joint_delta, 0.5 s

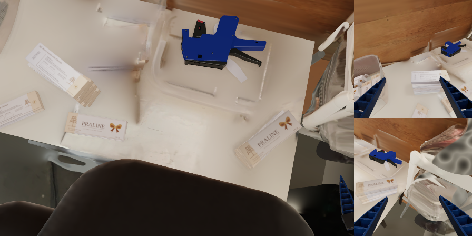R joints 28 -10 -51 -126 90 -75 13, 252 -366 231, 81 33 -49, 48 -85 22, 97. L joints 32 20 50 -114 -72 -69 -15, 254 416 267, 88 -34 -34, -38 -92 -8, 101. Camera 142 -15 915, 18 5 -98, 25 -97 0

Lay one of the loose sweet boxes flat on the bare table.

R518409786338874535533490 L433676359392202537347489
